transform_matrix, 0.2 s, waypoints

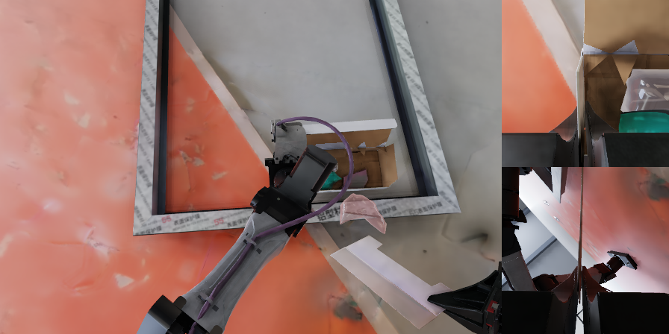R 240 -287 196, 42 69 -59, -66 -22 -72, 2. L 498 -59 75, 72 1 -69, 6 -100 5, 2. Camera 222 16 810, 38 0 -93, 0 -100 0
right matrix: 0.626 -0.655 0.423 0.240 -0.692 -0.216 0.689 -0.287 -0.360 -0.724 -0.589 0.196; gripper: 0.002
left matrix: 0.690 0.058 0.722 0.498 0.078 -0.997 0.005 -0.059 0.720 0.053 -0.692 0.075; gripper: 0.002

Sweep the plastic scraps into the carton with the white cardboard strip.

right matrix: 0.646 -0.630 0.431 0.251 -0.689 -0.238 0.684 -0.290 -0.328 -0.739 -0.588 0.200; gripper: 0.000
left matrix: 0.719 0.078 0.691 0.494 0.074 -0.997 0.036 -0.055 0.691 0.025 -0.722 0.049; gripper: 0.001
